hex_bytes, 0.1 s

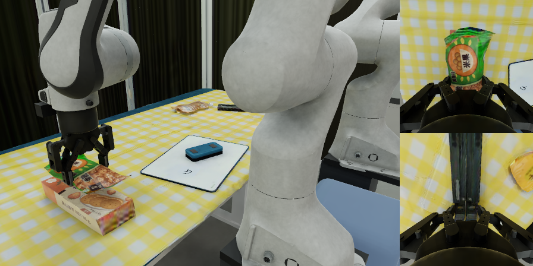R 319 395 1277, 0 100 -1, 16 1 99, 58. L -246 327 566, 0 100 0, 59 0 80, 75. Camera 412, 0 38 93, 100 0 0

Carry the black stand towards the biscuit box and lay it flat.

800800800800800800CBE7FD7ED8398077FF80097E
